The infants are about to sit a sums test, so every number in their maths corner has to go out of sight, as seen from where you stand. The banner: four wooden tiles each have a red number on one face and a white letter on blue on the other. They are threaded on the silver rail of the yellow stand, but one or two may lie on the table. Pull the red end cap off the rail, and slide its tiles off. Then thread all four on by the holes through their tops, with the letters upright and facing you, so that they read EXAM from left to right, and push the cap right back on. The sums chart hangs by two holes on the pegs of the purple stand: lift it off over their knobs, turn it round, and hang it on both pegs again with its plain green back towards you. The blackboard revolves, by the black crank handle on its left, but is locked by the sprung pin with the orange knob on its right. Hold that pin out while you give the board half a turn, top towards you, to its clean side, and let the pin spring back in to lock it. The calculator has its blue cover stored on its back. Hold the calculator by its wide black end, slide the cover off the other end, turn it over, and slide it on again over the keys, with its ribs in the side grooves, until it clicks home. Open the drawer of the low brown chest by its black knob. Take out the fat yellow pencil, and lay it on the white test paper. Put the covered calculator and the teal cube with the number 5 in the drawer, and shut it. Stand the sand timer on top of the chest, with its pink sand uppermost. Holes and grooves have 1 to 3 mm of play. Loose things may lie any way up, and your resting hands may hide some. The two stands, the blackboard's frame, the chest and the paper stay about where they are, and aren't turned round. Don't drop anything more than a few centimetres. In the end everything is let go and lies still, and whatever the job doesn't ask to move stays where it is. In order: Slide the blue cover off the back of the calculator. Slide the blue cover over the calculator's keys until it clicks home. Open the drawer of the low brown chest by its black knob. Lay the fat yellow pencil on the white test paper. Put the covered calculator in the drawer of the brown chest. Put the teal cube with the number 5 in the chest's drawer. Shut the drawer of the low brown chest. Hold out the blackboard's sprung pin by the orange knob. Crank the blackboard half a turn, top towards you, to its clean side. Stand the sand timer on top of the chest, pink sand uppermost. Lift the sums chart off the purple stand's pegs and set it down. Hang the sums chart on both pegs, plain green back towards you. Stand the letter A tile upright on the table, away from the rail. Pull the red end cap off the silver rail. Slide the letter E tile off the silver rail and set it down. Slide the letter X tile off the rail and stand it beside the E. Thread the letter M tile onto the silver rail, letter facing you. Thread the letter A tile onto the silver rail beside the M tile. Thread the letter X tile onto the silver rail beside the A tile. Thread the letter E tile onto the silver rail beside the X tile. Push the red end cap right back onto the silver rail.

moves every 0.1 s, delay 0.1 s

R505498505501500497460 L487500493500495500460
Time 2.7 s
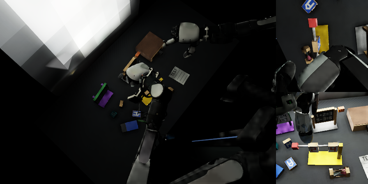C574 R546707365454568443411465530095 L505706320520598503437511577098

R509498509502500493460 L473499486500490500460
R511497514503501492468 L465499481499488501463
R512498515504503492484 L461499479499487501480
R512499516505505491494 L462499480500486500492
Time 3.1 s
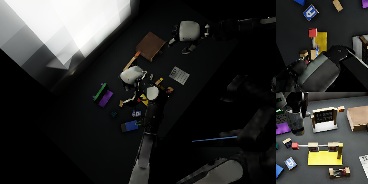C574 R548706367460573444408471528056 L497706316519598503431511571055

R509500510503504493500 L472499485501490500500
R506500505501503495500 L478499488500492500500
R505501504501503495500 L482499490500493500500
R506502505502503494500 L483499491501494500500
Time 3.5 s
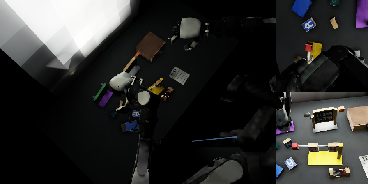C574 R551706371464578449408478532053 L488706310517598505423511562051

R506502505502502494500 L482499491501494500500
R508503507502503492500 L474499486500491500500
R510504509503504489500 L467499482500488500500
R508504507503503490500 L471498484501489500500
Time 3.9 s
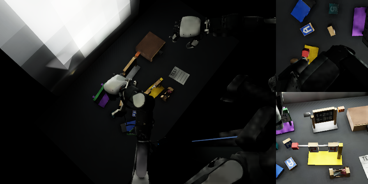C574 R555706374470583454408486536053 L481706306517598506418511556051

R507504507504504490500 L470498482501489501500
R509505508505506489500 L468499481501488501500
R508504508505505490500 L471499482501489500500
R508504506506505489500 L468499480501489501500
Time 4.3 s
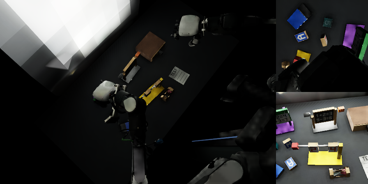C574 R559708379480590461410498543053 L469706299514599509410509543051

R508504507507507488500 L467498479501488501500
R506504505506505491500 L473499483501490501500
R506504504506506491500 L472499483501490501500
R509504506508508490500 L469499480501489501500
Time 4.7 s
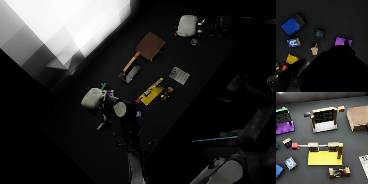C574 R561709381487594469414505550053 L459705294511599511406507532051

R507503504507506491500 L476499484502491500500
R506503503507506491500 L474499482502490501500
R508504505508508490500 L470499480502489501500
R506503503506506492500 L477499484501492501500
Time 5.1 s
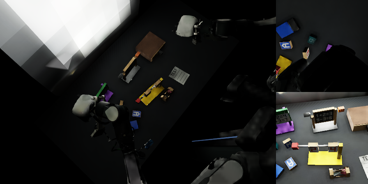C574 R564710384496598480420509560053 L450705288508599514402505521051

R506503503507506492500 L475499483501491501500
R508503506509508491500 L471499481502489501500
R507504503507506492500 L477499485502492501500
R506504502506506493500 L478499485501492501500
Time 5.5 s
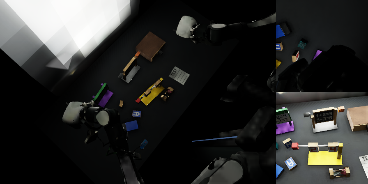C574 R568711386505599490428511568053 L440705281505599515400503509051

R506503504507507493500 L478499486502492501500
R507502505507507492500 L478499486502492501500
R503502502505504495500 L486499490501495501500
R502502501504503497500 L489500492501496500500
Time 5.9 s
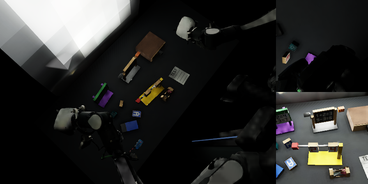C574 R570712388514599498435510576053 L432704275501599517400501499051

R503502502504503496500 L489500494501496500500
R504502502504504496500 L489500494501496500500
R503502502503503497500 L490499493501496501500
R503502502502503497500 L492499495502497501500
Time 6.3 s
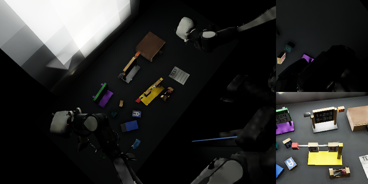C574 R571713388517598502439510578053 L429704273500599517400501495051

R503501502503503498500 L493500495
R502501502503502498500 L492500495501497500500
R502501501502502497500 L492500494501496500500
R502501501502502498500 L494500495501497500500
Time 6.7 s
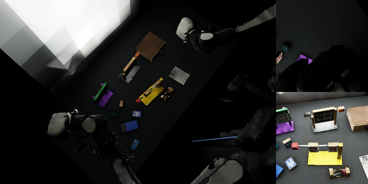C574 R573713389521598504442509581053 L426704272498598518400500492051

L497500499
hold
hold
hold
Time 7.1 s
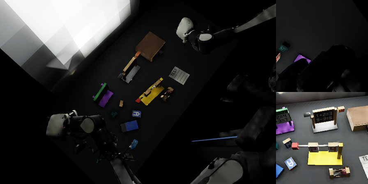C574 R573713389522598505443509582053 L426704271498598518400499491051

hold
hold
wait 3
L509506501499507497509
L518512502497515495509
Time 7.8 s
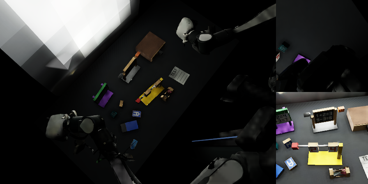C574 R573713389522597505443508582053 L426705271499598518400500492051

L523516502497518494505
L523516499497518494500
L524516498497518494500
L524515499497517494500
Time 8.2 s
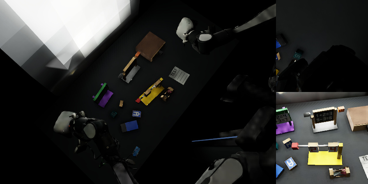C574 R573713389522597505443508582053 L435711273511598513402509516052

L525515499497518494500
L525515500497518495500
L527515499498518495500
L527515499497518496500
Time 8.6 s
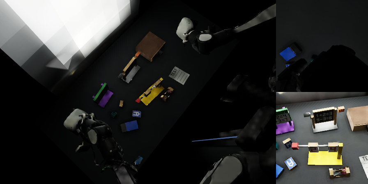C574 R573713389522597505443508582053 L446717274522598504412518543052

L528515498498518497500
L529515499498519498500
L530515497498519499500
L531514497499519499500
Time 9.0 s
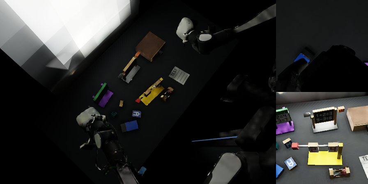C574 R573713389522597505443508582053 L457723275525597496426521564052

L531513495499520500500
L531512495500519500500
L531513493500520500500
L533514493500519500500
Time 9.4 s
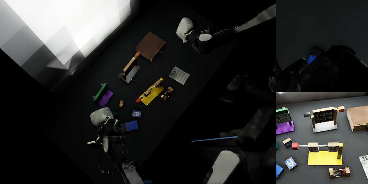C574 R573713389522597505443508582053 L469728274522597491447520582052

L535515493501517502500
L537516495502514504500
L531514495501508502500
L533515495501506503500
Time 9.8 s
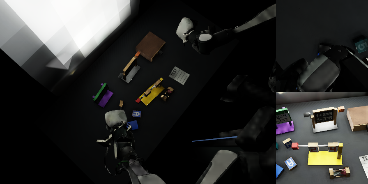C574 R573713389522597505443508582053 L479733272514598489463516591052

L534516496502507507500
L533514497502505503500
L537516496502504503500
L533515497503505508500
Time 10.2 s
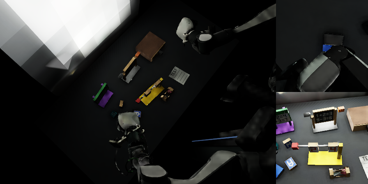C574 R573713389522597505443508582053 L489737271503599490470510595052

L535514496503503506500
L527511497
L522509497501501500500
L517506498501501504500
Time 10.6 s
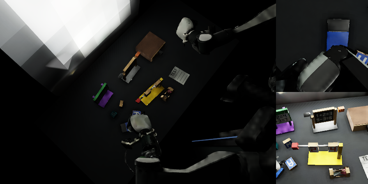C574 R573713389522597505443508582053 L499741270494600493474505596052

L517506498501501504500
L519507499501501501500
L515506499501501501500
L511504499501501502500
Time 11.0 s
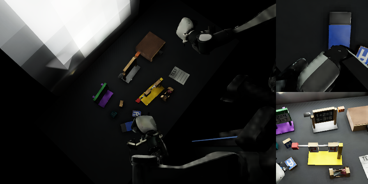C574 R573713389522597505443508582053 L503743270488599495476502597052

L511504498
L511504498500500501500
L510504499500500502500
L509503500
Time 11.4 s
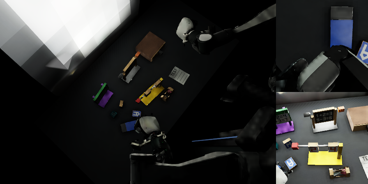C574 R573713389522597505443508582053 L506744269484599496477500597052

L506502500
L502501499
hold
hold
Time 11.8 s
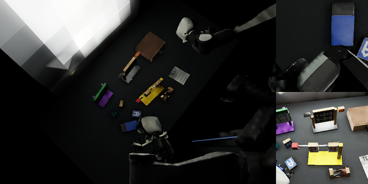C574 R573713389522597505443508582053 L508745269484599496476500597052

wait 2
L486500506500500500508
L473499511500500500508
L466498513500500502507
L462495514501500503506
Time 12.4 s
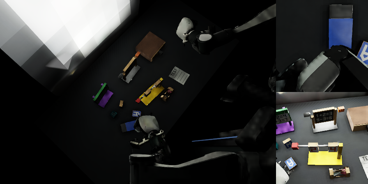C574 R573713389522597505443508582053 L503746271486599495476501597055

L465496514500500502505
L466496513500500503505
L478496509501500502505
L488505504500501501505
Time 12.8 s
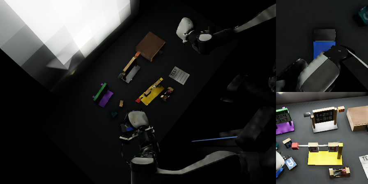C574 R573713389522597505443508582053 L491745276484599496476500597056

L495513501
L498516500
L499514501
L500509500
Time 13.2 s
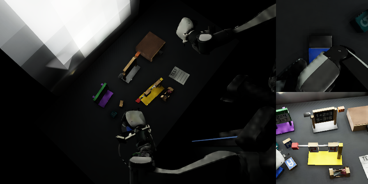C574 R573713389522597505443508582053 L489748277483599496477500597056

L500507500
L500507500
L499508500
L499509500
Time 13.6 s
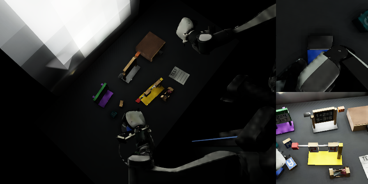C574 R573713389522597505443508582053 L489751277484599496477500597056

L499509500
L500506500
L500506499
L500506499
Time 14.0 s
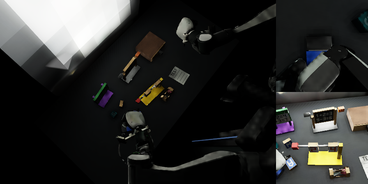C574 R573713389522597505443508582053 L489752277483598497477499597058

L500506499
L500506499
L500506499
L500506499
L500506499
L500506500
L500506500
L500506499
L500506498
L500506499
L500506499
L500501499499499499460
L500497498499499499460
L500497499500500500460
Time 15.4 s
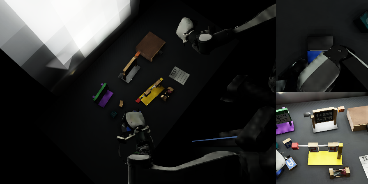C574 R573713389522597505443508582053 L489752276484599496476500597046

L500498500500500500460
L499499500500500500460
L499499500500500500460
hold
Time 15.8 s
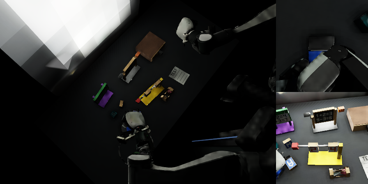C574 R573713389522597505443508582053 L489752276484599496476500597046

hold
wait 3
R499500500500500500513 L500485501
R499500499500500500513 L500470500
R498500495496502502508 L502466502501498496490
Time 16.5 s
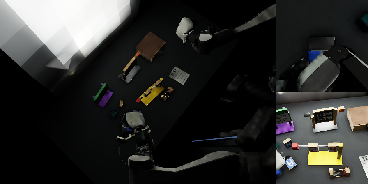C574 R573713389522597505443508582054 L490749276485599495476502597046

R498501490492504504506 L504470503501496493490
R498501486489506507505 L508477504501494488490
R498500484487508508500 L513482505502493484490
R499500483486509508500 L513484505502493484490
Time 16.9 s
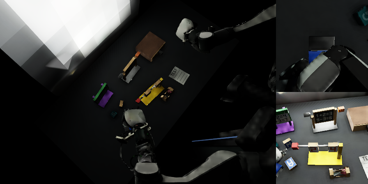C574 R572714384514598490448516584057 L495740277505600496469505595046

R498501482486509508500 L514484505501493485490
R499501483487509508500 L515485505501492485490
R499501483486509508500 L516485506502492484490
R499500483486509508500 L516485506501492484490
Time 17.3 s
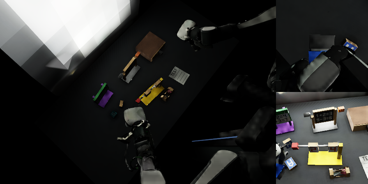C574 R571715377503596472456526586058 L501735279526596499461512591046

R498500482486509508500 L515485505500492484490
R498500483486509508500 L516485506501491484490
R498500482486509508500 L516485506501492484490
R498500483486509507500 L517486507500491484490
